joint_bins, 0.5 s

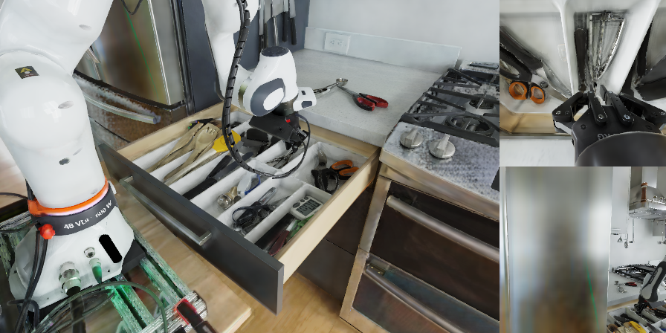R joints -4 36 3 -125 1 180 -7, 616 -7 -117, 30 2 -95, -6 100 0, 22. Camera -57 -524 409, 55 60 -58, 72 -69 -2

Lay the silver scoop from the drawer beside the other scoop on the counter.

128 133 128 130 128 131 128 64
